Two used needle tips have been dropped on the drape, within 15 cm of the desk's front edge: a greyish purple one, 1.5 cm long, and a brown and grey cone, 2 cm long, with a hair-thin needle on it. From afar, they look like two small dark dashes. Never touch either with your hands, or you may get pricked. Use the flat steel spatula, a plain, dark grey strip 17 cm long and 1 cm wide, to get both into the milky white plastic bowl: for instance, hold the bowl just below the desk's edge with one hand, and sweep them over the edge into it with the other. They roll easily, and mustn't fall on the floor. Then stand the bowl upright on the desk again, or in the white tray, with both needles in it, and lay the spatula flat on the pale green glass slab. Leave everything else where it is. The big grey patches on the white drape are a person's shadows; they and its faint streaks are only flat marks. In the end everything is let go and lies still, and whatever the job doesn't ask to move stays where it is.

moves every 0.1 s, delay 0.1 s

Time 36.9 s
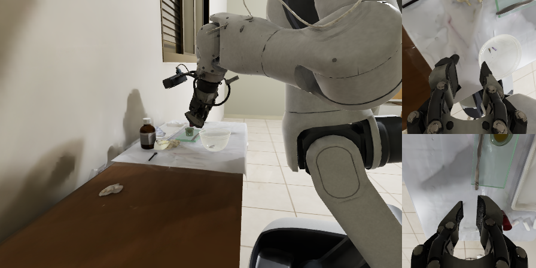C516 R507548492496597475402502521019e572475554 L499543422479589540556478580029e552499330

hold
hold
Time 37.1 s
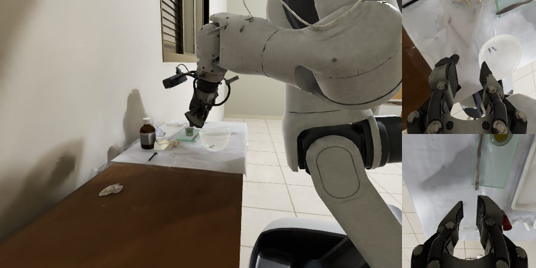C516 R507548492496597475402502521019e572475554 L499543422479589540556478580029e552499330

hold
hold
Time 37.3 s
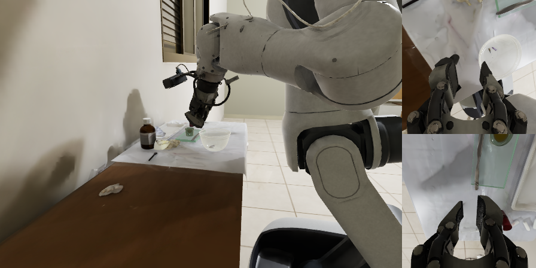C516 R507548492496597475402502521019e572475554 L499543422479589540556478580029e552499330

done
